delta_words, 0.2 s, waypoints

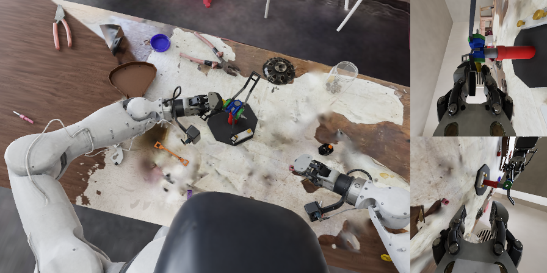R 284 742 157, -70 50 51, -42 -87 27, 54. L 44 718 356, 99 -2 12, 2 100 2, 16. Camera 868, 0 95 32, 100 0 0

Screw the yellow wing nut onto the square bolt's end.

R right 48 down 1 near 42 tipnear 5 tipright 8 open 1 L up 1 near 1 tipaway 0 close 16
